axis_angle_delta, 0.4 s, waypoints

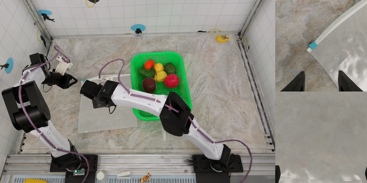R 276 158 96, 49 9 -87, 17 -99 -1, 96. L 385 351 91, 44 -43 -79, -54 -83 15, 34. Camera -177 -10 947, 50 4 -87, 1 -100 -4

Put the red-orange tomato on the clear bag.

right position: 1.7 0.9 6.0; rotation: 0.72 -0.67 -0.15 10.3
left position: -1.0 3.6 4.2; rotation: 0.22 0.15 0.96 34.6; gripper: 3.4
